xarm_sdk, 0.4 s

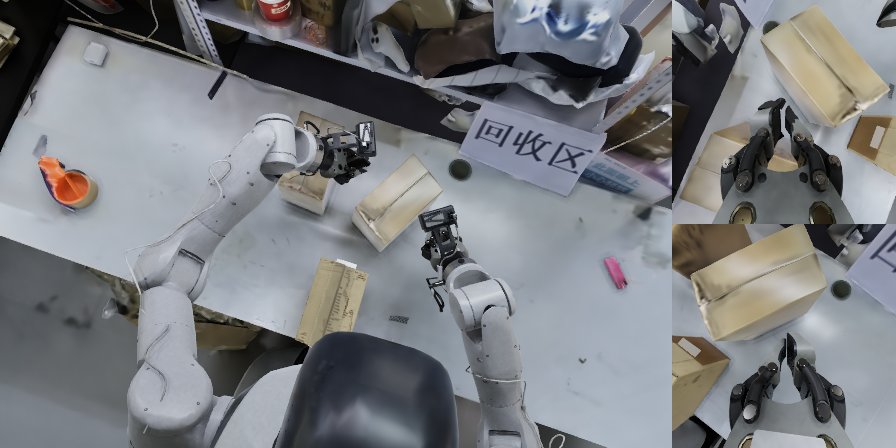R 459 -89 153, 60 41 -69, 58 -82 1, 0. L 545 104 169, 27 -65 -71, -92 -38 0, 0. Camera 183 45 1206, 21 7 -98, 31 -95 0
right.set_servo_cartesian([459.4, -88.7, 152.6, 179.5, -46.5, 35.6])
right.set_gripper_position(0)
left.set_servo_cartesian([545.3, 103.9, 169.4, 179.8, -44.9, -67.3])
left.set_gripper_position(0)

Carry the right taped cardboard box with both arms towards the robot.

right.set_servo_cartesian([463.3, -76.8, 147.7, 179.8, -46.1, 35.8])
left.set_servo_cartesian([551.4, 93.2, 164.4, 180.4, -45.1, -68.4])
